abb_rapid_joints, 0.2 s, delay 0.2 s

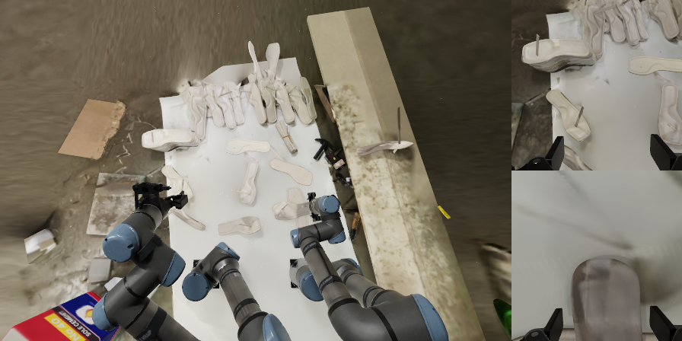R joints -76 -88 -147 -35 90 96, 334 -302 12, 0 0 -100, -99 -14 0, 87. L joints -45 -52 -110 -86 70 41, 370 302 427, 47 0 -88, 0 -100 0, 88. Camera 286 -2 1215, 21 0 -98, 0 -100 0
T_ROB_R: MoveAbsJ [-76.0,-87.8,-146.8,-35.4,90.4,95.9], vmax, fine, tool0;
T_ROB_R: g_MoveTo 87.2;
T_ROB_L: MoveAbsJ [-44.8,-52.4,-110.3,-86.4,70.2,40.8], vmax, fine, tool0;
T_ROB_L: g_MoveTo 87.5;

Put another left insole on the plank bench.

T_ROB_R: MoveAbsJ [-75.9,-87.8,-146.8,-35.4,90.4,95.5], vmax, fine, tool0;
T_ROB_R: g_MoveTo 47.6;
